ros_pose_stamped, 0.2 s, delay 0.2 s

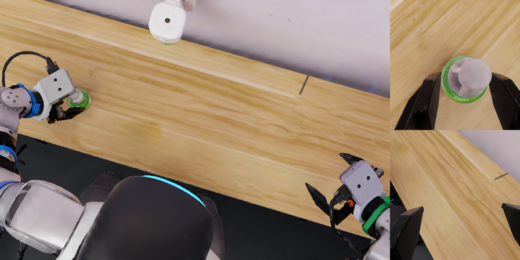R 270 -200 172, 30 76 -58, 92 -38 -2, 80. L 189 303 49, 51 -37 -78, -58 -81 1, 46. Camera 81 -33 1091, 16 8 -98, 47 -88 0
right_pose: {position: {x: 0.2699, y: -0.2004, z: 0.1723}, orientation: {x: -0.740, y: -0.490, z: -0.377, w: 0.264}}
right_gripper: {position: 0.0798}
left_pose: {position: {x: 0.1892, y: 0.3025, z: 0.0486}, orientation: {x: 0.899, y: -0.285, z: 0.315, w: 0.106}}
left_gripper: {position: 0.0456}

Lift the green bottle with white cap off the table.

right_pose: {position: {x: 0.2699, y: -0.2010, z: 0.1726}, orientation: {x: -0.740, y: -0.491, z: -0.377, w: 0.263}}
left_pose: {position: {x: 0.1951, y: 0.2988, z: 0.1164}, orientation: {x: 0.871, y: -0.354, z: 0.311, w: 0.135}}
left_gripper: {position: 0.0005}
